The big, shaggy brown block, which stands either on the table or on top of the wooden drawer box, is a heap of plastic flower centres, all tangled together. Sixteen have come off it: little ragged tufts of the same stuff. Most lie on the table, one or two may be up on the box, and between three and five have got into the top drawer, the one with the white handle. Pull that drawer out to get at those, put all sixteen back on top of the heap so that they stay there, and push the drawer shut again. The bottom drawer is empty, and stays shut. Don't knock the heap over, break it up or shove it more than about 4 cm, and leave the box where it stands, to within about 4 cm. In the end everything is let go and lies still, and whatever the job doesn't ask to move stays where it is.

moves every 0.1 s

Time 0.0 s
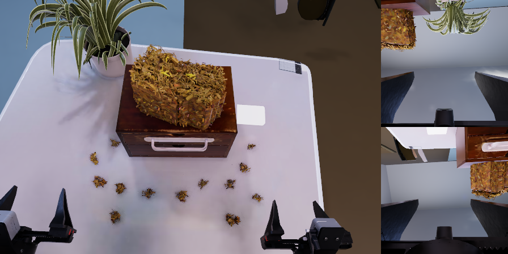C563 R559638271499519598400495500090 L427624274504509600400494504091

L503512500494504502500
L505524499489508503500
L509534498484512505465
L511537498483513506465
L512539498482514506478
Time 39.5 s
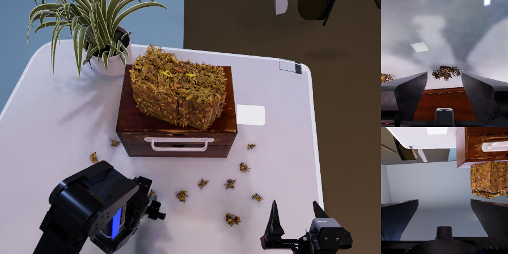C563 R559638271499519598400495500090 L469712289522575562406500533050

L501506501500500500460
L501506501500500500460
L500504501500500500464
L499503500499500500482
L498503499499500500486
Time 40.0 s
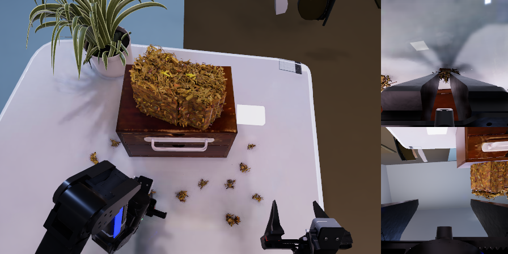C563 R559638271499519598400495500090 L469712290522574563406500533015

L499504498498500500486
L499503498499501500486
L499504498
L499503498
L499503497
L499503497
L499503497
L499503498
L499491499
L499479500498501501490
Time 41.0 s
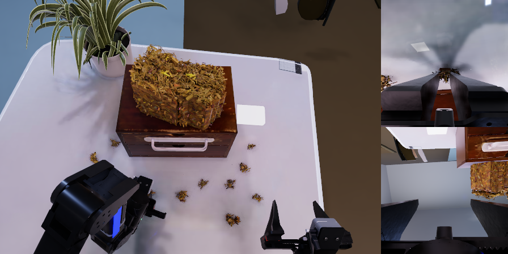C563 R559638271499519598400495500090 L469711289522576561406500534015

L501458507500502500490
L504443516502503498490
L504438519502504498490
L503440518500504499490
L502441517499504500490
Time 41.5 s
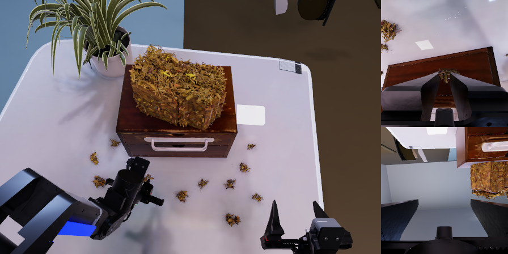C563 R559638271499519598400495500090 L470685297526575561407502538015

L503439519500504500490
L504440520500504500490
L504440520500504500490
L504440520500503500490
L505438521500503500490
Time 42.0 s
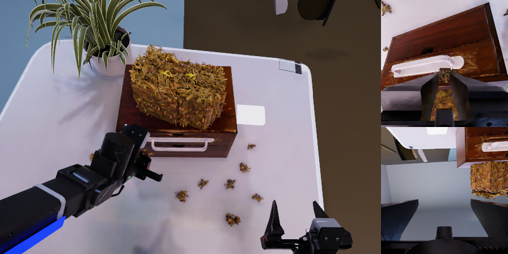C563 R559638271499519598400495500090 L472657306529576558409502542015

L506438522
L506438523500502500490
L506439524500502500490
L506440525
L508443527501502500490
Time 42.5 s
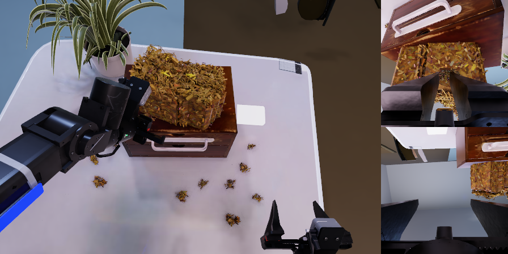C563 R559638271499519598400495500090 L475630318530576557410502544015

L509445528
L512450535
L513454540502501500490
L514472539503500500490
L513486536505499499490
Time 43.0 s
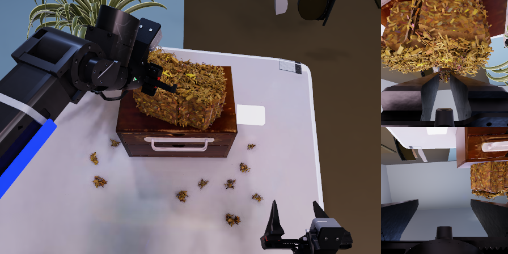C563 R559638271499519598400495500090 L481612336531575558411502545015

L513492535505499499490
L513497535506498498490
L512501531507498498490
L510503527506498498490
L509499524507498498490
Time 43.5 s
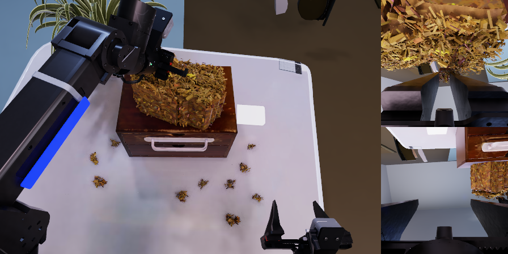C563 R559638271499519598400495500090 L486616349530573562410501544015

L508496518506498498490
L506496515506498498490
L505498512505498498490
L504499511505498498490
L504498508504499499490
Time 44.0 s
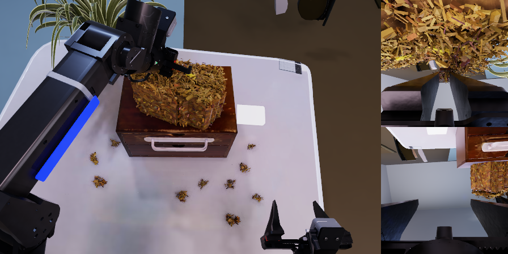C563 R559638271499519598400495500090 L488618353530570564409501542015

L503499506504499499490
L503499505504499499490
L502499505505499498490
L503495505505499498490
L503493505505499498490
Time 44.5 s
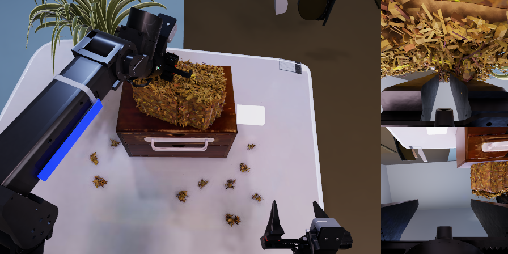C563 R559638271499519598400495500090 L488622353530570565409500542015

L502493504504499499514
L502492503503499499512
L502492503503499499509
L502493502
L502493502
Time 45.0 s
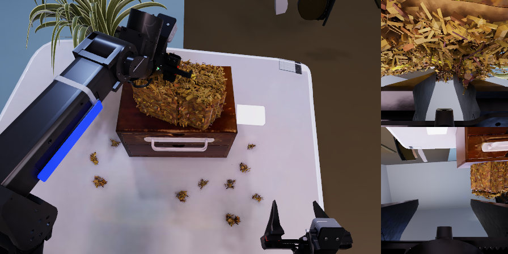C563 R559638271499519598400495500090 L488622354530569566409500541026

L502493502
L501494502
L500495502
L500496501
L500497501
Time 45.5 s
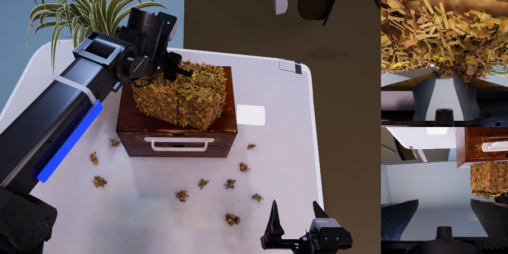C563 R559638271499519598400495500090 L488621354530568567409500541026

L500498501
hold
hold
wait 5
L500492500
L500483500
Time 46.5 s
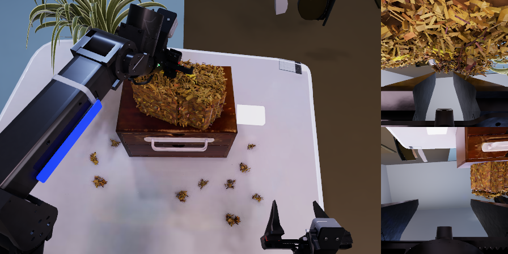C563 R559638271499519598400495500090 L489617355531566568409500541026

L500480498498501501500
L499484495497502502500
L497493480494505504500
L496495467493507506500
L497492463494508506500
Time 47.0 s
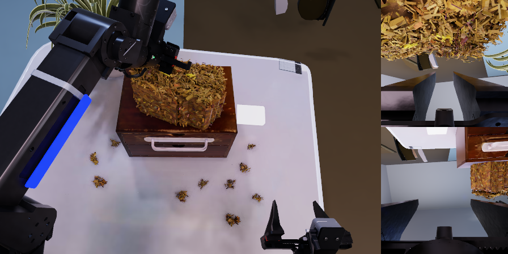C563 R559638271499519598400495500090 L487609348530571564411498545026

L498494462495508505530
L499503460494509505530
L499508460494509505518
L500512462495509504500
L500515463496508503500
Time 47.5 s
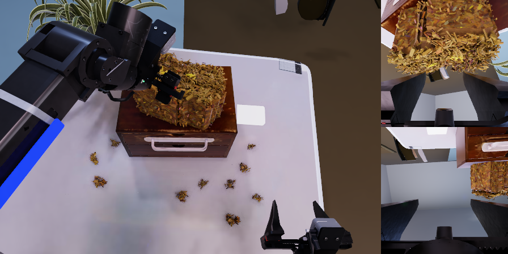C563 R559638271499519598400495500090 L485611330531578554417495555055

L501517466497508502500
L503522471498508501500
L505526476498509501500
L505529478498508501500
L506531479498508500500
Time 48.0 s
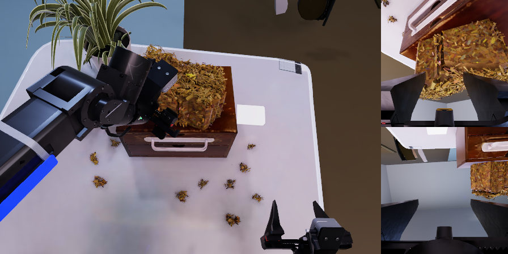C563 R559638271499519598400495500090 L485623317534582547423496564055

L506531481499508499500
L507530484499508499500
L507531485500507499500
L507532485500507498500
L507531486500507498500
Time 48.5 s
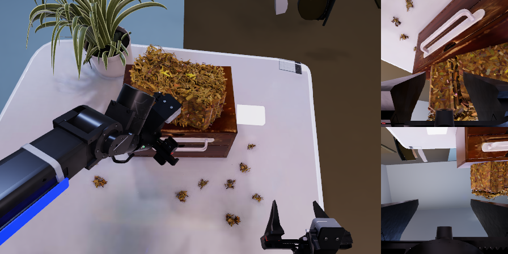C563 R559638271499519598400495500090 L486640309538583541429498571055

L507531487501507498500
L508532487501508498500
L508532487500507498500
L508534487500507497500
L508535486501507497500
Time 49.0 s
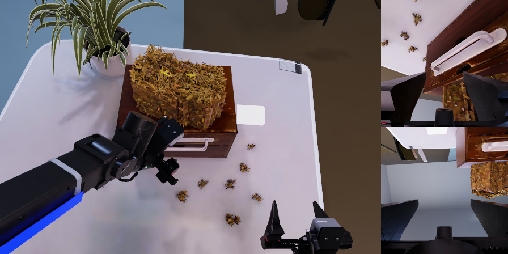C563 R559638271499519598400495500090 L488656303543582538436499576055

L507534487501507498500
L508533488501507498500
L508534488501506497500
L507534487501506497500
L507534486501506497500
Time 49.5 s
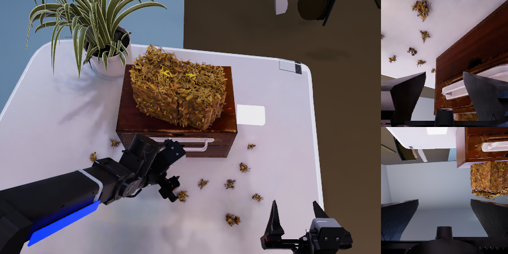C563 R559638271499519598400495500090 L490673297548581535441500581055

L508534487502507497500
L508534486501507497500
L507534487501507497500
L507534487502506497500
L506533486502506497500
